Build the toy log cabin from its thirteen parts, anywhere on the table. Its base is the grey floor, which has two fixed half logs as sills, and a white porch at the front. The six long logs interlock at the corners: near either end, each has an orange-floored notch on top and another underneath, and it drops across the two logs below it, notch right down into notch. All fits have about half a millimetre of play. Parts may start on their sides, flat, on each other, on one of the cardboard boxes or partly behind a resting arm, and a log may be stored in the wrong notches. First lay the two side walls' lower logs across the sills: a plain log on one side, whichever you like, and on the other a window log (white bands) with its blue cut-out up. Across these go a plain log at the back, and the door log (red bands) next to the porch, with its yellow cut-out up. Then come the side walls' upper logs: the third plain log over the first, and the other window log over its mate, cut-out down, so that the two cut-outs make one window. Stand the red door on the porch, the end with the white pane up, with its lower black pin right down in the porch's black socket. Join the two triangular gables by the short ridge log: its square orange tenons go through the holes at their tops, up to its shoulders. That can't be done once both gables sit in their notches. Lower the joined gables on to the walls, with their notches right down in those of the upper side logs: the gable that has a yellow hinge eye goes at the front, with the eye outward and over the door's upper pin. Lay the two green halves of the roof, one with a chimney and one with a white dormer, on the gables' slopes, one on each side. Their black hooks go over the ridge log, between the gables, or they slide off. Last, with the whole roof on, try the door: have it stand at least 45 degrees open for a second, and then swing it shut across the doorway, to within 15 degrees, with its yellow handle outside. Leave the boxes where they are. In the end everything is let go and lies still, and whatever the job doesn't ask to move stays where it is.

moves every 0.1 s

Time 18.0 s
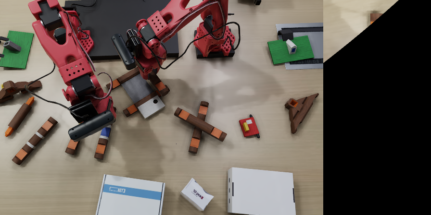C569 R464650301499600499402499518029 L490655332501600499583500556020

L502503501
L501502500
hold
hold
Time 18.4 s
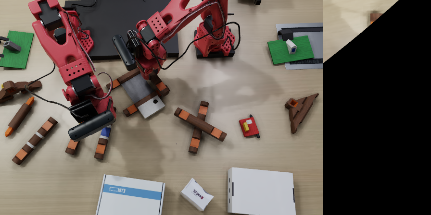C569 R464650301499600499402499518029 L490656332502600499583499556020

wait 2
R501508500500500500505 L499502498500501501490
R501513500500500500505 L498503496
R501514500 L499503496
R500511501 L498502496
